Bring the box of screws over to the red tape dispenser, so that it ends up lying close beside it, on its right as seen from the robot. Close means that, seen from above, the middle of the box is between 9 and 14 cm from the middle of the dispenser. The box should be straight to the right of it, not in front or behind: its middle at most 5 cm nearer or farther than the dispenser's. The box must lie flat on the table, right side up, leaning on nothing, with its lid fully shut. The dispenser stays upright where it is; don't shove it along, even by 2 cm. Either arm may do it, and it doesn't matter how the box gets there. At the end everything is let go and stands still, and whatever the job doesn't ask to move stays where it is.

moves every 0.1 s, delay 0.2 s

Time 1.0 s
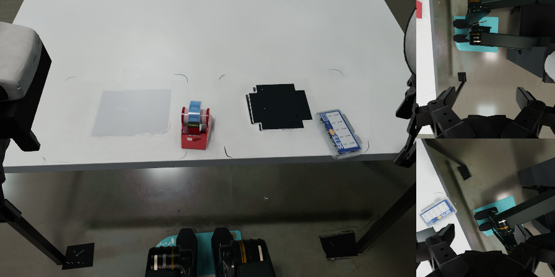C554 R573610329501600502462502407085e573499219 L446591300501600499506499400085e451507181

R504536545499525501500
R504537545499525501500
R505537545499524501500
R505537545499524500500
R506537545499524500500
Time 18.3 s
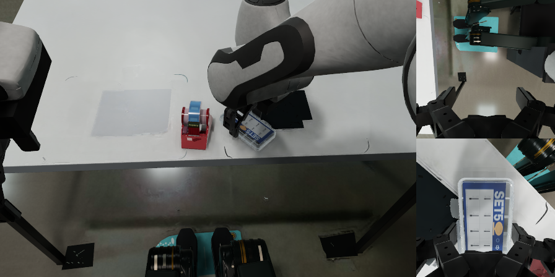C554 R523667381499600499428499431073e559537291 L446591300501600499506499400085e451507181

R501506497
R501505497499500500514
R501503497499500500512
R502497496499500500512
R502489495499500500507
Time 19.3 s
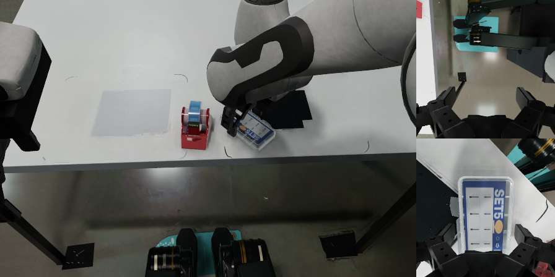C554 R523664382499600500428499431085e559536289 L446591300501600499506499400085e451507181

R505432487
R504453487
R503473488
R502489489497501502500
R501497490497501502500
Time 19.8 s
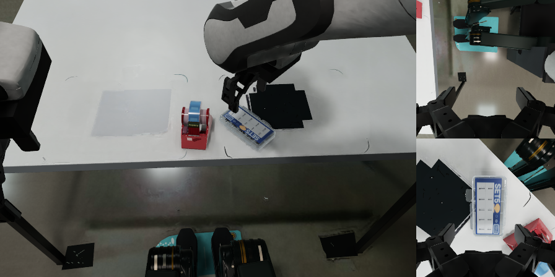C554 R523646383500600501428501430085e560528284 L446591300501600499506499400085e451507181

R501497490497501502500
R501496491498501502500
R501494491498501502500
R501492492498501502500
R501492492498501502500
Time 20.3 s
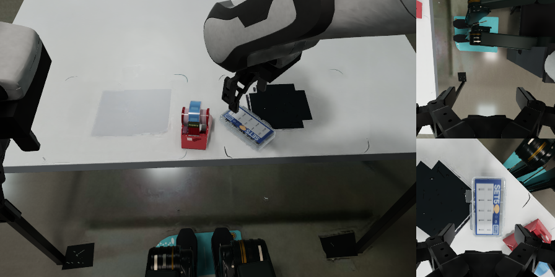C554 R523647383501600500428501430085e560528284 L446591300501600499506499400085e451507181

R501492492498501502500
R501492492498501502500
R502492492
R502492493
R502493494
R502496495
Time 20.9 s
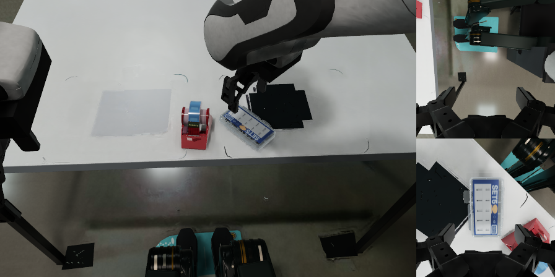C554 R523646382499600499427499431085e560528284 L446591300501600499506499400085e451507181

R501499496
R501501497
R500502499
hold
R499501502
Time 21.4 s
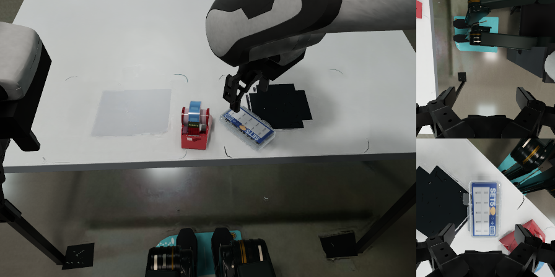C554 R524645380499600498428498431085e561526283 L446591300501600499506499400085e451507181

R499501502
R499500503
R499500503
R499500503
R499500503
R499500503
R499501502
R500501502
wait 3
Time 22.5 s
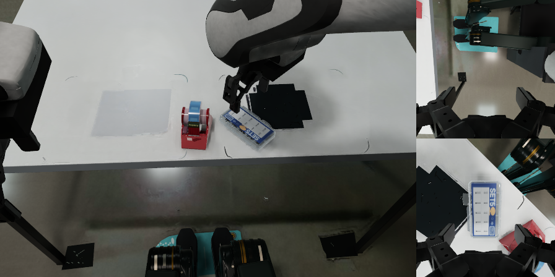C554 R523645381499600498428498431085e561526283 L446591300501600499506499400085e451507181

hold
hold
hold
hold
hold
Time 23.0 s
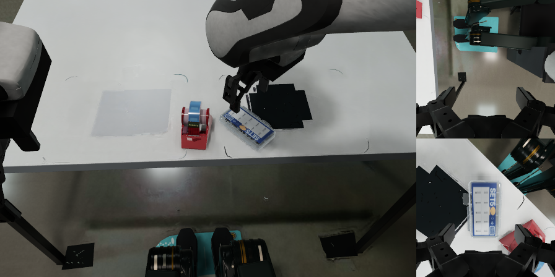C554 R523645381499600498428498431085e561526283 L446591300501600499506499400085e451507181

hold
hold
hold
hold
hold
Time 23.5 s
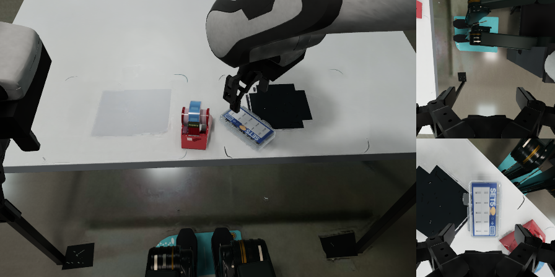C554 R523645381499600498428498431085e561526283 L446591300501600499506499400085e451507181

done
